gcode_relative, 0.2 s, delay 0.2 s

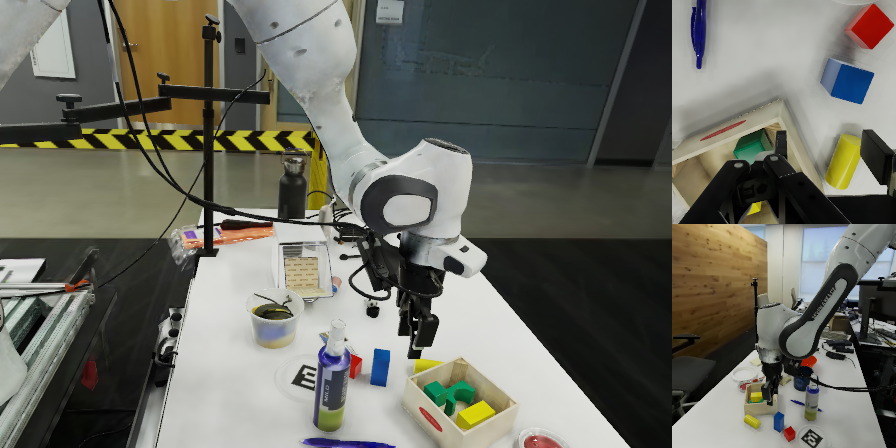R 621 98 110, -1 -2 -100, 3 100 -2, 59. Camera 354 -507 607, 18 90 -41, 98 -15 9

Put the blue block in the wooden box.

G91 G1 X-3.4 Y4.7 Z-5.6 A0.1 B0.1 C-2.3 S58.6
